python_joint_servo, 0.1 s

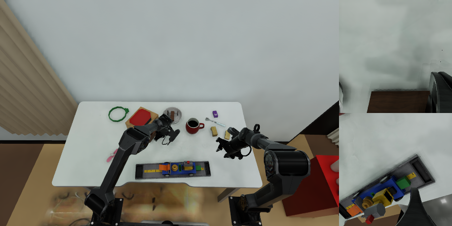R joints -1 93 -38 26 37 10, 255 -243 173, 10 28 -95, -55 -78 -29, 42. L joints -30 149 -106 14 52 84, 423 79 35, 9 13 -99, -82 57 1, 0. Camera -110 18 1065, 57 1 -82, 0 -100 -1
right.servo_j([-0.025, 1.620, -0.667, 0.456, 0.648, 0.181])
right.gripper.move(0.042)
left.servo_j([-0.529, 2.593, -1.858, 0.251, 0.900, 1.474])
left.gripper.move(0.000)

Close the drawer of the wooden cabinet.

right.gripper.move(0.043)
left.servo_j([-0.490, 2.587, -1.862, 0.260, 0.895, 1.501])
